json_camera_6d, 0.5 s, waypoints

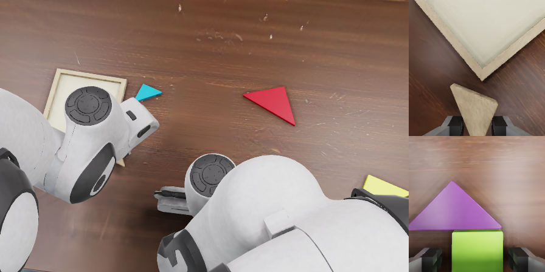R 13 151 1009, 0 33 94, 99 12 -4, 63. L -176 44 1030, -1 32 95, 76 -61 21, 25. Camera 1020, 0 -34 -94
{"right": {"position": [0.013, 0.151, 1.009], "rotation": [0.125, -0.935, 0.331, 0.992, 0.117, -0.043], "gripper": 0.063}, "left": {"position": [-0.176, 0.044, 1.030], "rotation": [-0.648, -0.724, 0.236, 0.761, -0.613, 0.213], "gripper": 0.025}}

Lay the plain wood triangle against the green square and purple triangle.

{"right": {"position": [0.048, 0.088, 0.982], "rotation": [-0.050, -0.940, 0.337, 0.999, -0.048, 0.014], "gripper": 0.068}, "left": {"position": [-0.180, 0.050, 1.018], "rotation": [-0.654, -0.715, 0.250, 0.757, -0.614, 0.224], "gripper": 0.021}}
